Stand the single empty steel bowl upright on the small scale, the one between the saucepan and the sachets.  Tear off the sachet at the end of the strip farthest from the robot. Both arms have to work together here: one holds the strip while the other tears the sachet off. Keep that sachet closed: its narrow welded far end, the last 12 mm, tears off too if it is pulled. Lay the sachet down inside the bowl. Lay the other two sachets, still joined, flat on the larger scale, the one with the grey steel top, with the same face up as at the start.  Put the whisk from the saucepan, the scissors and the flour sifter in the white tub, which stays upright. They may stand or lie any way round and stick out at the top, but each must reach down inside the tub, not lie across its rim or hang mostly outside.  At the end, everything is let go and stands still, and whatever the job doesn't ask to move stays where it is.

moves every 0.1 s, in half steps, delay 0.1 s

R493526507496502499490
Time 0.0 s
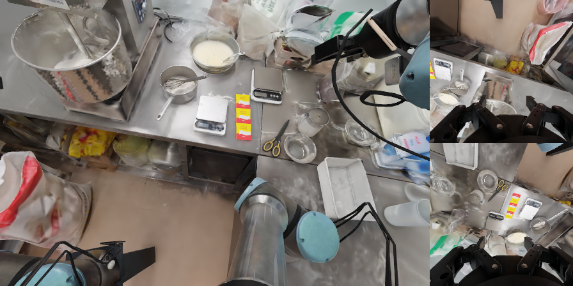C564 R572580347492587548402501481088 L394582313494589545401501484088

R484552516491504499490
R470602530481508499490
R457644543474512499490
R446678553469514499500
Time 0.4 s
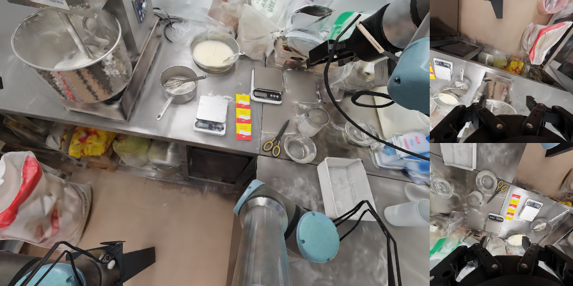C564 R570586348493589545402501483079 L394582313494589545401501484088

R438700560465516498500
R433712561463516497500
R432718563463516497500
R430720561462516496500
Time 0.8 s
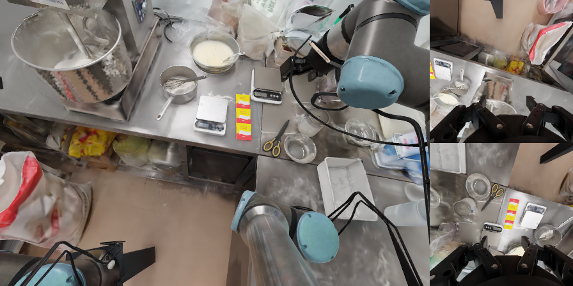C564 R563608355495594533401499489077 L394582313494589545401501484088

R430722561462516496500
R430722561462516496500
R430722561462516496500
R436716556463516497500
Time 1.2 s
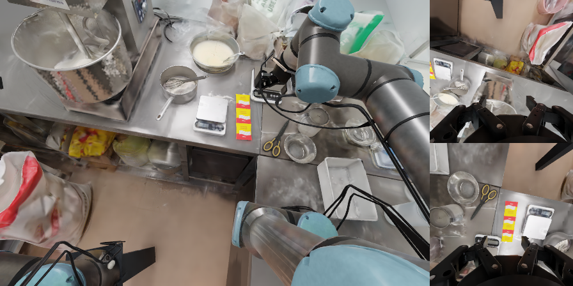C564 R555635363498598517400499496077 L394582313494589545401501484088

R441710552465516498500
R456694540474512499500
R466682530482508498500
R478654519491504499500
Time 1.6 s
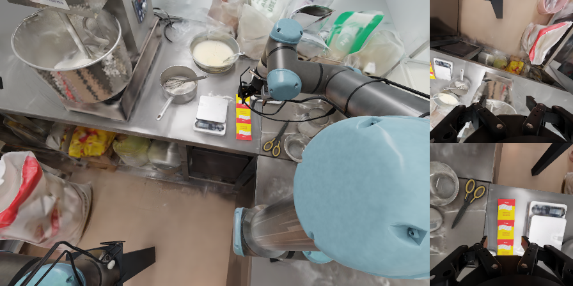C564 R548660369500600503400500502077 L394582313494589545401501484088

R486630510
R492590504
R496556502
R497530501
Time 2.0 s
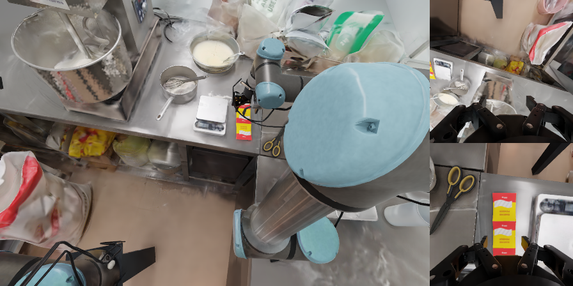C564 R546676371500600500400500504077 L394582313494589545401501484088

R500514500
R500508500
R500504500
hold
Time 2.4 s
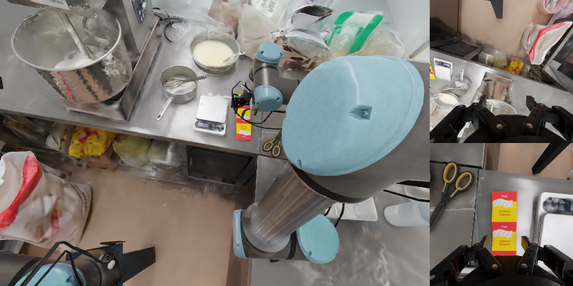C564 R546679371500600500400500504077 L394582313494589545401501484088

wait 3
R499512502
R498526503
R498538503
R498546503
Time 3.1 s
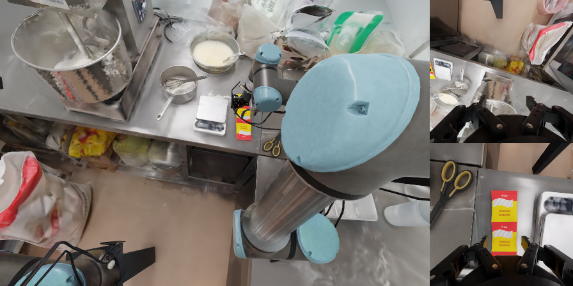C564 R546680372500600500400500504077 L394582313494589545401501484088

R499536502
R499526502
R500514500
R500506500
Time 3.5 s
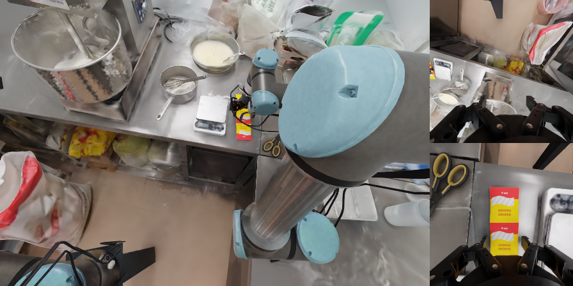C564 R546685372500600500400500504077 L394582313494589545401501484088

hold
hold
hold
R500500500500500500460 L526508515500510500500
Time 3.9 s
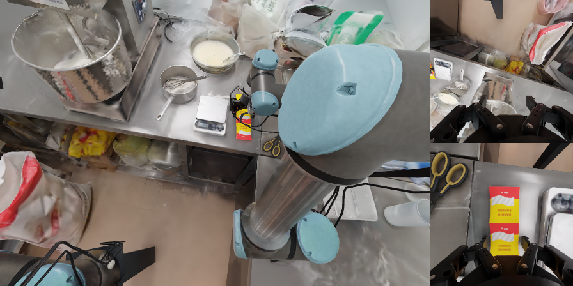C564 R546685372500600500400500504077 L394582313494589545401501484088

R500500500500500500460 L551514532500522500500
R500500500500500500460 L599528561499542502500
L638540585499558502500
R500474500500500500460 L671548605499572502500
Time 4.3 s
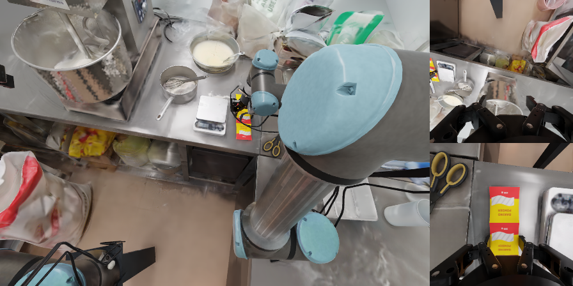C564 R546685372500600500400500504064 L400583316497589546400501492088

R499444497499500502460 L690554615499580502500
R496412507500486500460 L700558622499584502500
R493390517500474500460 L706560623499586502500
R486390536500444500490 L707564626499588502500
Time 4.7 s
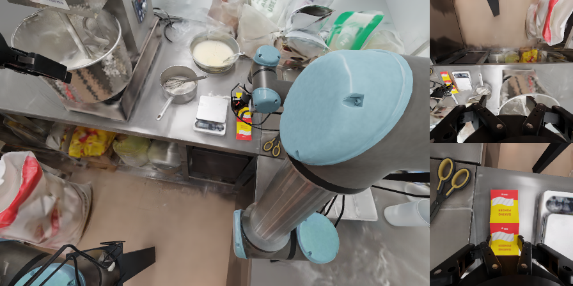C564 R546680372500600500400500502060 L421589330511589544403500523088

R479398549500418500490 L706566628499588502500
R475410563500398500490 L702572630499588502500
R470416569500386500490 L698578632499588502500
R470422574500378500490 L693584636499588497500
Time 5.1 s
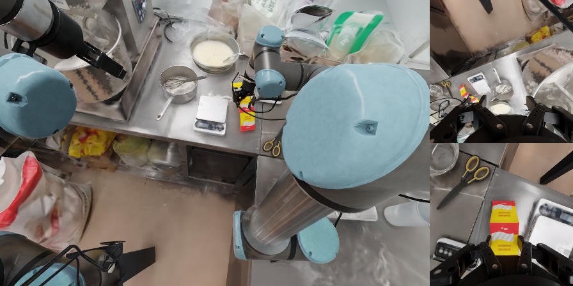C564 R543667378500600500406500467060 L448598348526590535420500560088

R469426575500376500490 L689590638502588494500
R469428575500374500490 L683598640502586489500
R469428575500374500490 L679602642503584488500
R470434569500384500490 L674610643504584486500
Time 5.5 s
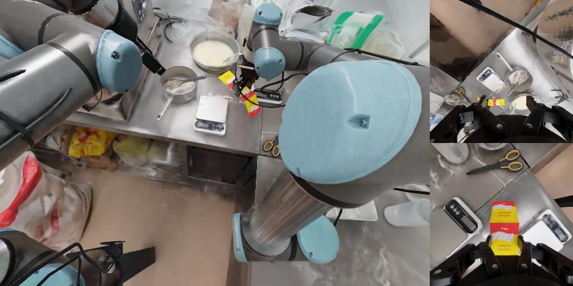C564 R540659386500600500430500429060 L468608362538589525443501582088

R472440563500392500490 L668614644506582484500
R477450552500412500490 L664620643506582484500
R482460541500430500490 L661622644506582484500
R488472528500454500490 L648616635504578486500
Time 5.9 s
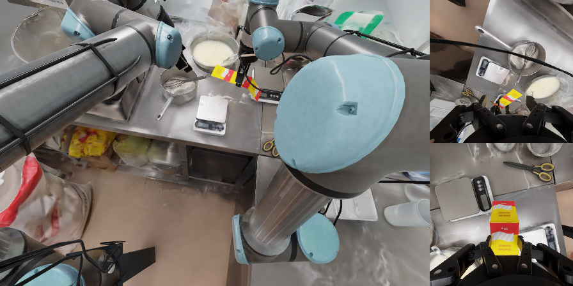C564 R537652394500600500468500405060 L489621380549586511475502597088

R493482517500472500490 L637610626504572486500
R496490509500484500490 L612592602502558489500
R497494505500492500490 L591574583501548491500
R498498503 L561552553502532494500
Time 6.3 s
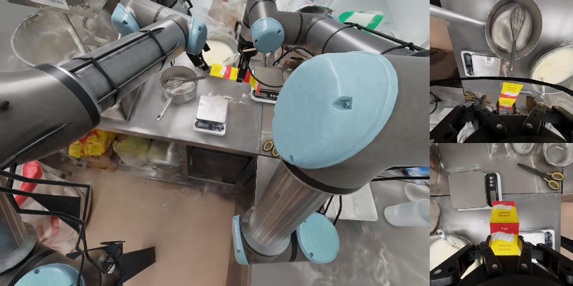C564 R536649396500600500483500402060 L505634395555583497505501600088

L538532533501520496500
L520518516499510497500
L512510508
L506506502
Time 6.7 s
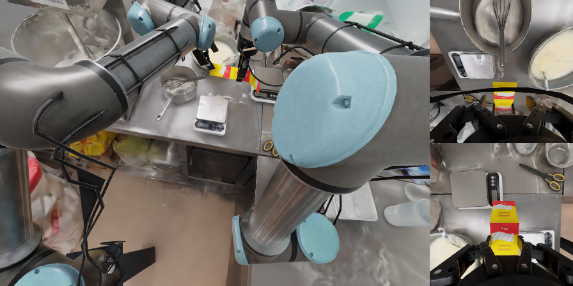C564 R535649397500600500484500401060 L511638400556582491515500599088

L504504501
hold
hold
hold
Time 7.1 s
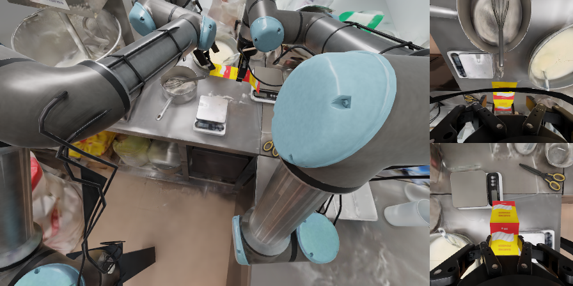C564 R535649397500600500484500401060 L511639401556582491516500599088

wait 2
L515518496
L529536493
L540548491
L543556490
L540556491
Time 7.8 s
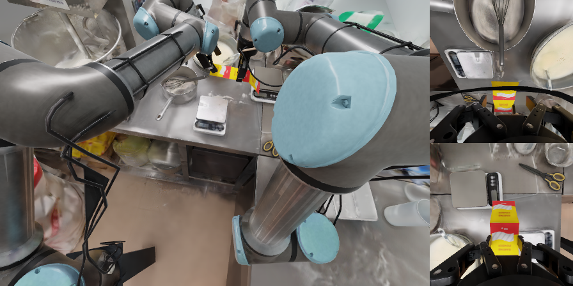C564 R535649397500600500484500401060 L515643400556582491516500599088

L537554491
L528540494
L518528498
L510516499
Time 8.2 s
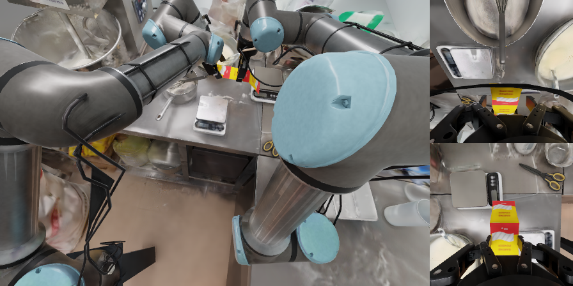C564 R535649397500600500484500401060 L519649399556582491516500599088

L504510501
L500506500
hold
hold
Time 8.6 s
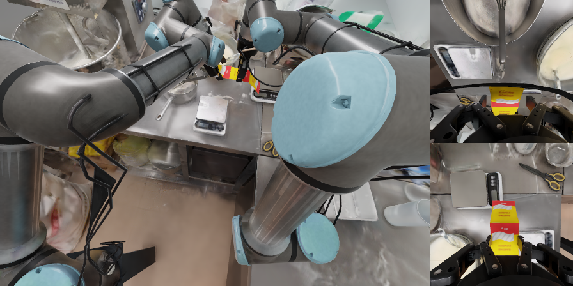C564 R535649397500600500484500401060 L520649399556582491516500599088

hold
hold
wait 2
L500498500500502500460
L500500500500502500460
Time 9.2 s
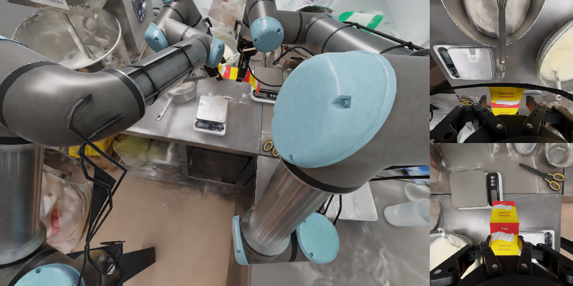C564 R535649397500600500484500401060 L520650399556582491516500599088

L500498500500502500460
hold
L500498500500500500460
L500500500500500500460
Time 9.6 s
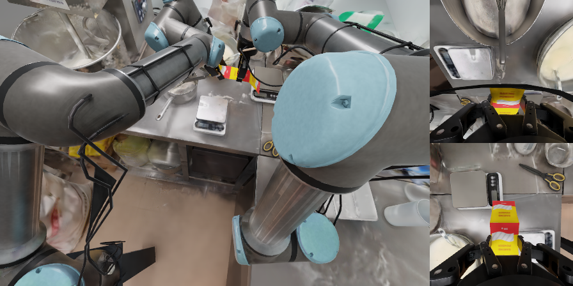C564 R535649397500600500484500401060 L520650399556582490517501599061

L498500499500492500460
L497500498500486500460
L494500498500478500460
L491498496502474501490
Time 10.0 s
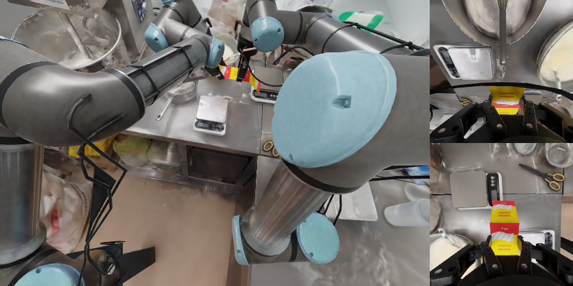C564 R535649397500600500484500401059 L520650399556582491514501599059

L486498496502470501490
L482498495502468501490
L470498494500468500490
L462498496500470500490
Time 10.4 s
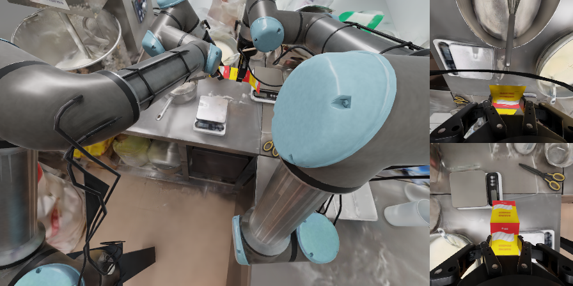C564 R535649396500600500484500401059 L518650399557582498503500600058

L450496500500478500490
L439496505501484498490
L449496504501490498490
L463496504501494498490
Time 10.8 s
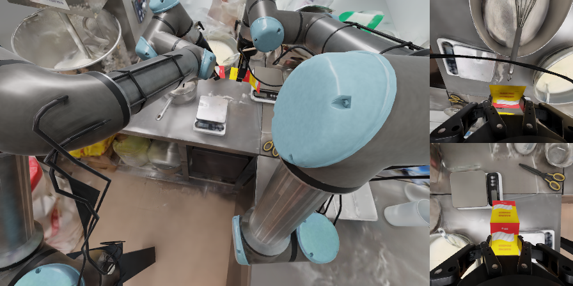C564 R535649397500600500484500401059 L513650398557582504493500600058

L477496502
L488496499
L494498498
L497498501
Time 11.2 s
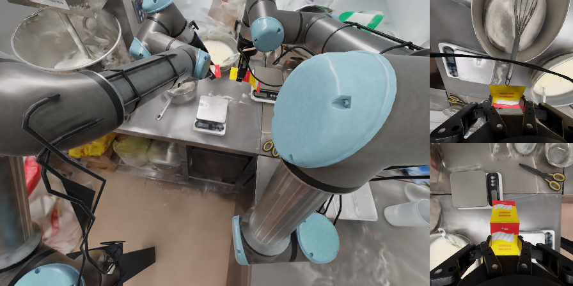C564 R535649397500600500484500401059 L509650399557582505491500600058

L498498499
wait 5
R513494506503514502490 L482486502499506502490
R524488514508526506490 L462470503499510502490
R549486531517554511490 L436452505500516500490
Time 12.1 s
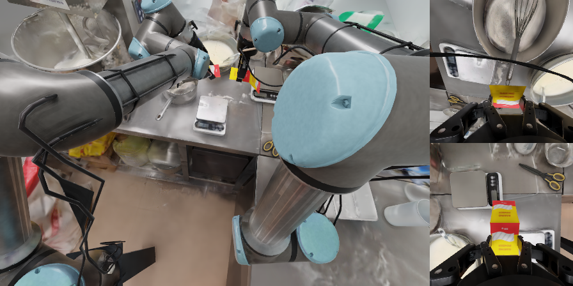C564 R536649397500600500483500402059 L508649399557582505491500600058

R569486544523576516490 L416438507500522500490
R586486555527594521490 L416438507500522500490
R596488562530606523490 L422442505500520500490
R604488565532612524490 L445458504500514500490
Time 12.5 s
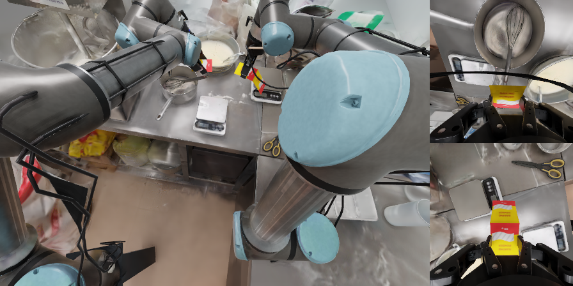C564 R543648401496599509456506410059 L500643399557582500499500600058

R607488567532614524490 L464472503500508500490
R609488568533616522490 L480484501
R611488567533616522490 L490492501
R610492566535618523490 L494496501
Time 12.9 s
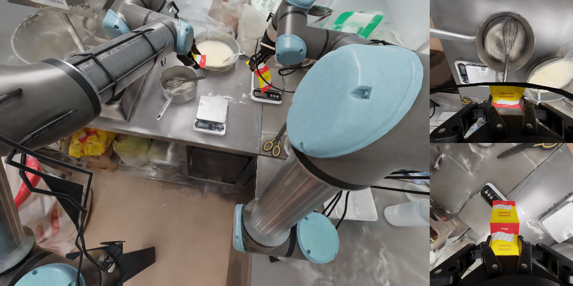C564 R555646409494597525419510442059 L495639400557582498503500600058

R608498565535618523490
R595524559532612524490
R585550552530606523490
R565570553522580517490
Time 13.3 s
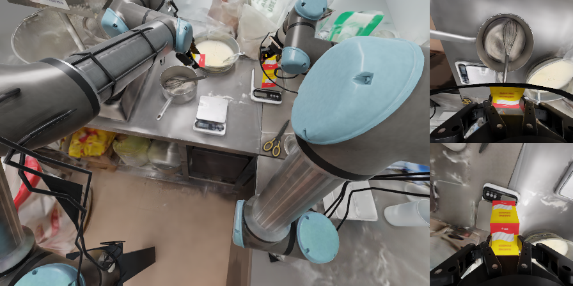C564 R568646417502592540401507488059 L494639400557582498504500600058

R550584558517556511490
R535588559510534507490
R525590560505518503490
R518582553503510502490
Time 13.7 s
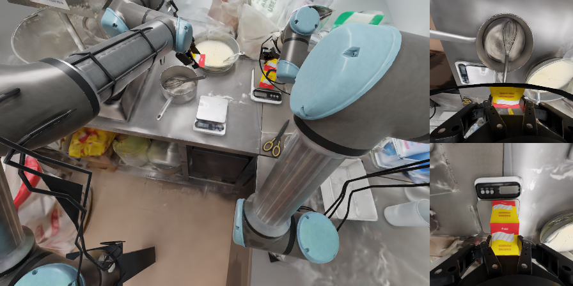C564 R574655424508589545401501515059 L494639400557582498504500600058

R512576547
R510572538
R509570533
R507566529
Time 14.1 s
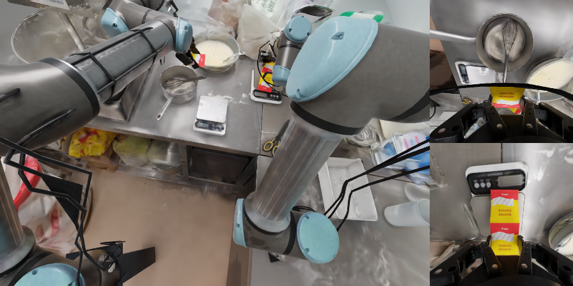C564 R576665430509588546402500518059 L494639400557582498503500600058

R507564526
R506548521
R506534513
R503520509
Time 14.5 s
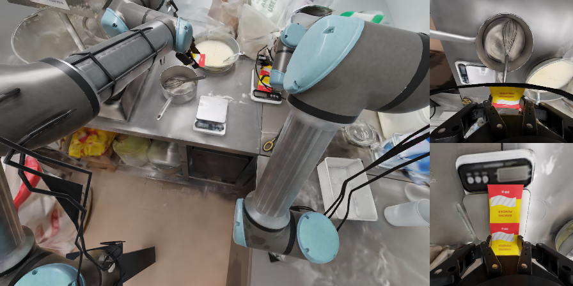C564 R577671432509588546402500518059 L494639400557582498503500600058

R502512504
R502506504
R502504501
hold
